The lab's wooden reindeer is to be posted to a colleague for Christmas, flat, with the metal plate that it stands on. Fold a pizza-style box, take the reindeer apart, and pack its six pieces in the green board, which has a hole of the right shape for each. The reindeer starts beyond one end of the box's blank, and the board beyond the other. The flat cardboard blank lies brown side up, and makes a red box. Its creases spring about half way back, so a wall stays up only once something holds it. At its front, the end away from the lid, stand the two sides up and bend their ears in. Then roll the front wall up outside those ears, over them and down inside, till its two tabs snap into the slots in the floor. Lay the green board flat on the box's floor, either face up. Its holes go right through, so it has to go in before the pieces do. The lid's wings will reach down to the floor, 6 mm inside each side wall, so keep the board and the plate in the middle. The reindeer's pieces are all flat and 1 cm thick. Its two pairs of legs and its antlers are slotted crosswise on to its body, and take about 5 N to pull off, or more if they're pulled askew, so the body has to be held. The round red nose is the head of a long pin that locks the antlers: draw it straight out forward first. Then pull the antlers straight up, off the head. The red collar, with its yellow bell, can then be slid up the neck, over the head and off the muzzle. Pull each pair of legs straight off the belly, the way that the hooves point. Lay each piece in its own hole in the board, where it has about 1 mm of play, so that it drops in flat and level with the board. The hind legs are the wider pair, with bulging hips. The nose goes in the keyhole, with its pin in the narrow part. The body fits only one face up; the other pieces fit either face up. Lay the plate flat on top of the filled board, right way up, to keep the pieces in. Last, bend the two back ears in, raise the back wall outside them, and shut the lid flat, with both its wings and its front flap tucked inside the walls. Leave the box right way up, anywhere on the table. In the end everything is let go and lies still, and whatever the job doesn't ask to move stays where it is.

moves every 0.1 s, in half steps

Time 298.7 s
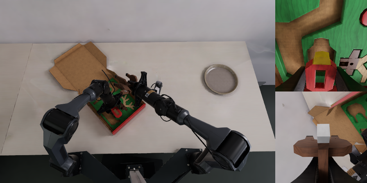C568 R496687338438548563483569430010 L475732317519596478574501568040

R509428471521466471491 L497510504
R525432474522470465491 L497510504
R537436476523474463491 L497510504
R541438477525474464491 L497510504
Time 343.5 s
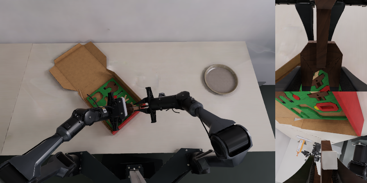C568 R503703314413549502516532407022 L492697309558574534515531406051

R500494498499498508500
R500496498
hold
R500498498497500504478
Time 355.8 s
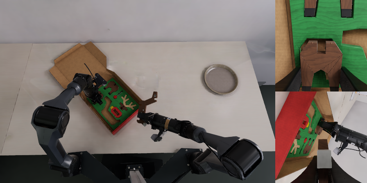C568 R507707305416539536454412488010 L445735336500600499568499427051

R490498490499494504491
R490498490499496504491
R490498490499496506491
R489498492499496504491
R491498492499496504491
R491498492499496506491
R491498492499496506491
R491498492499496504491
R489498492499496504491
R491498492499496504491
R491498492
R491498492
R491498492
R491498492 L498506502
R491498492 L493510503504502499490
R491498492 L495510503
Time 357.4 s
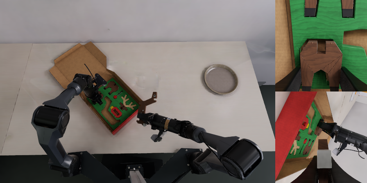C568 R507707304415539535454412488010 L445736336500600500568499427051

R493498495 L495510503
R494498497 L498508502
L498510500
L498512500
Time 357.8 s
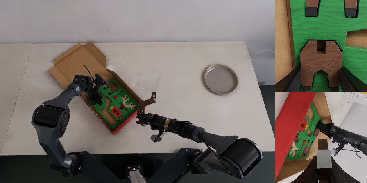C568 R506707304414539535455412488010 L445737336501600501568500427051

L498508500
L498504500
L498504500
L498504500
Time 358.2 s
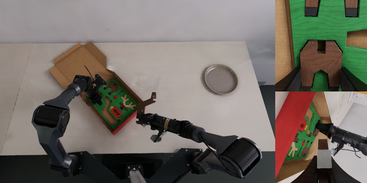C568 R506707304414538534455411487010 L445738336501600501568500427051

L498504500
L498504500
hold
hold
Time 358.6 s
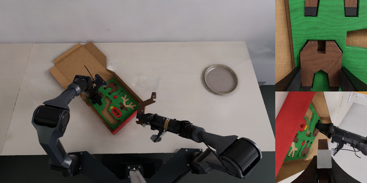C568 R506707304414538534456411487010 L444738336501600501567500426051

hold
hold
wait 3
L500502500500500500514
L500502500500500500506
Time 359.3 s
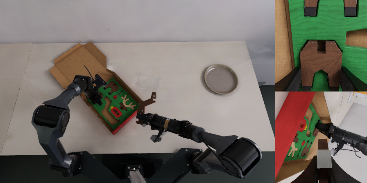C568 R506707304414538534456411487010 L445738336501600501567500426056

L500500500500498500505
L498500500
L500496498
L500492498
L500480498
L500468498
L500470498
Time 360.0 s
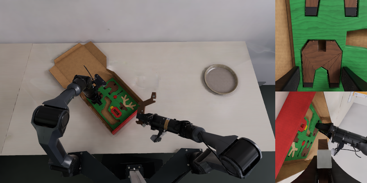C568 R506707304414538534456411487010 L444737337501600501567500426057

L500472500
L502478502
L502480502
L504480503
L504480503
L504480503
L502480502
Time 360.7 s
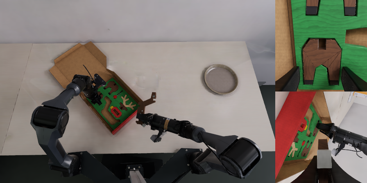C568 R506707304414538534456411487010 L444736337501600501567500426057

L502480502
L502484500
L502488500
L502488500
L502488500
L502488500
L502488500
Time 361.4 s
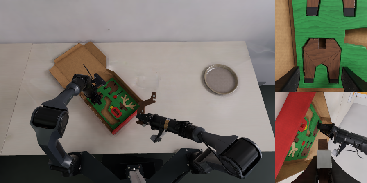C568 R506707304414538534456411487010 L444735337501600501567500426057

L502488500
L502490502
L502494502
hold
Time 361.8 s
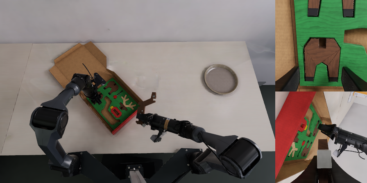C568 R506707304414538534456411487010 L444734337501600501568500427057

hold
hold
L500480500
L500460500
L500432498
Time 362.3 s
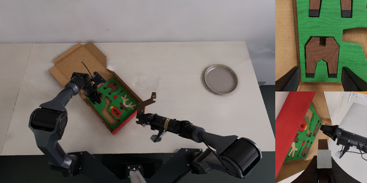C568 R506707304414538534456411487010 L444730337501600502568500427057

L500412498
L519406487497494495500
L539406476496488489500
L559428466497480485500
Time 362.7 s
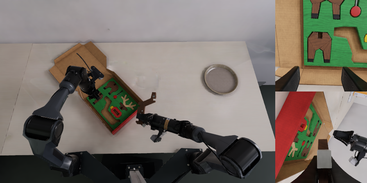C568 R506707304414538534456411487010 L447715336503600502571499429057

L576450461495476481500
L583464458496474479500
L562478470495482485500
L561478468495482485500
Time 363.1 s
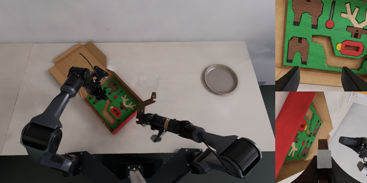C568 R506707304414538534456411487010 L458708331512599502578492438057

L565476465495480483500
L576470461495476481500
L559480468497480485500
L559480466495480485500
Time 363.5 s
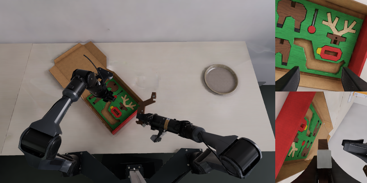C568 R506707304414538534456411487010 L468703326519598503584485448057

L565478465495478483500
L576472461495476481500
L559480468495482485500
L560480470497480483500
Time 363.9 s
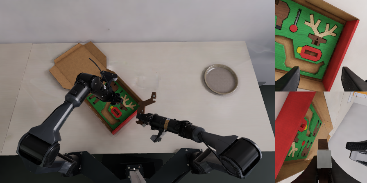C568 R506707304414538534456411487010 L477698320526596503588477458057

L566476471497478481500
L577470467498474479500
L561478476499480484500
L561478476499480484500
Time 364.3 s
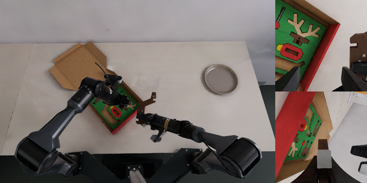C568 R506707304414538534456411487010 L487694315533594505590470468057

L567474475499478482500
L578470471498474479500
L561476478499480484500
L557492488500484486500
